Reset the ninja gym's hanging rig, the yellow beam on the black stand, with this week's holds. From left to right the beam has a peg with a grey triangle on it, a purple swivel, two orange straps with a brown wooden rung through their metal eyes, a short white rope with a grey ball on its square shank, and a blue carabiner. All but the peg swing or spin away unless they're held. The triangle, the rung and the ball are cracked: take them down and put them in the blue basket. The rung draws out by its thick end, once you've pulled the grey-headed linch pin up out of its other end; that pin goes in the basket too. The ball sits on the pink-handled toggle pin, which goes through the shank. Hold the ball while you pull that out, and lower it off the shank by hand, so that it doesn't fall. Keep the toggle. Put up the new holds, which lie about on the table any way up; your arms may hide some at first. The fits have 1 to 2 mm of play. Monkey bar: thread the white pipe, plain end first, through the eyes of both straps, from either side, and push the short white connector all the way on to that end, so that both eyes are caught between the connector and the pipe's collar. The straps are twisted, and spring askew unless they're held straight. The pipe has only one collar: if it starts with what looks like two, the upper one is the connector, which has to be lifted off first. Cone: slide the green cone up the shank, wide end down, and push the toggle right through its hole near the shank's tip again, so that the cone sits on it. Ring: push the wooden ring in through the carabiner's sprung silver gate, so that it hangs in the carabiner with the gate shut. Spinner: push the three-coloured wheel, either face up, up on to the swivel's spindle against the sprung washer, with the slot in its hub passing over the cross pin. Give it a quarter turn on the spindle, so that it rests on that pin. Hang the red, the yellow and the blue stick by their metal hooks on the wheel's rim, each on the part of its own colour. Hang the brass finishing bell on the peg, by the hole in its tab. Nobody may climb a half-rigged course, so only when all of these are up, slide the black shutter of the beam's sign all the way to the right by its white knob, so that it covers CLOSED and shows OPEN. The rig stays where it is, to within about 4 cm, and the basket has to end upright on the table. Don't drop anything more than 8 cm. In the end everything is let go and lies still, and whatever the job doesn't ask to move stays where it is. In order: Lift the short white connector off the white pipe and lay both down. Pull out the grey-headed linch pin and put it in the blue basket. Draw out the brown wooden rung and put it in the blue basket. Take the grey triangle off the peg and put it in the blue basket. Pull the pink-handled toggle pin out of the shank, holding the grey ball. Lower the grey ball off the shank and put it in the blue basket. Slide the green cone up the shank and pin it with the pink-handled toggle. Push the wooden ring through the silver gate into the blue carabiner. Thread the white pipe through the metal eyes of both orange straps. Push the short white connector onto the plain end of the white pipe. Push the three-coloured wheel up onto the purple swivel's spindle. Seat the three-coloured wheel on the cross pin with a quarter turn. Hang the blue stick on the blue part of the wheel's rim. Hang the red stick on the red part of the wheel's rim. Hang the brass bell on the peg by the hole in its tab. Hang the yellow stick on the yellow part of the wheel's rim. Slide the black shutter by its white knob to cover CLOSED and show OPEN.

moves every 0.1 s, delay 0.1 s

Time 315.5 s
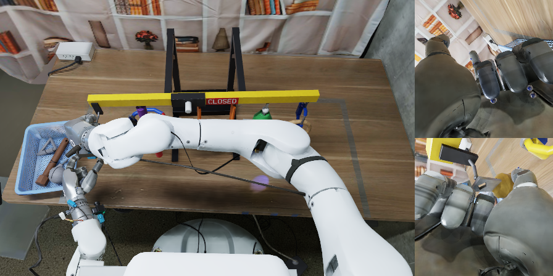C561 R429683357512561578599498487034e542645326 L412721357543522587410521539041e430689209

hold
Re502495502
Re502495502
hold
hold
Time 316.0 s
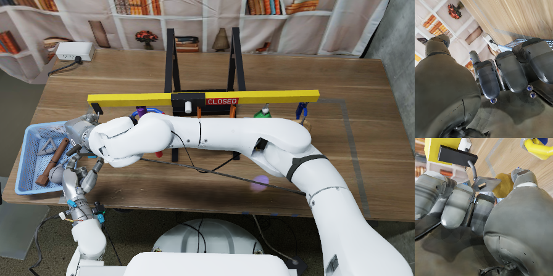C561 R429684358512561578599498486034e542644326 L412721357543522587410521539041e430689209

hold
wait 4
R500499501
R500499502
R500500504
R500501505
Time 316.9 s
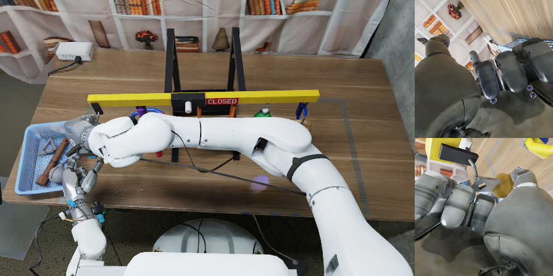C561 R428684358511562578599498487034e542643326 L412721357543522587410521539041e430689209

R501501506
R501501506
R500501508
R500501509
R501501508
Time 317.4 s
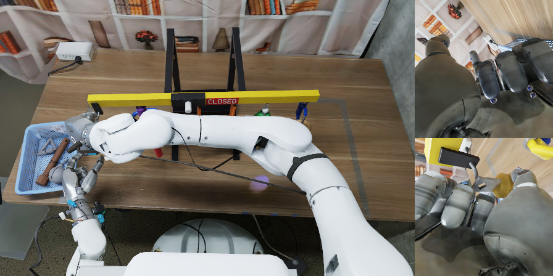C561 R428684360511562578599498488034e542643327 L412721357543522587410521539041e430689209

R500500500500500500490
R500500500
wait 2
R502500501
R504500501
R503501504
R502502507
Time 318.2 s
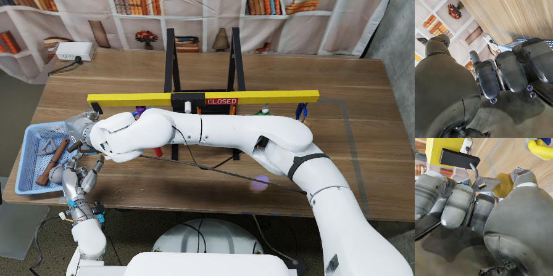C561 R428684360510562578599499488034e543643327 L412721357543522587410521539041e430689209

R502502507
R500500500500500500490
hold
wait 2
R501499497
R502499494
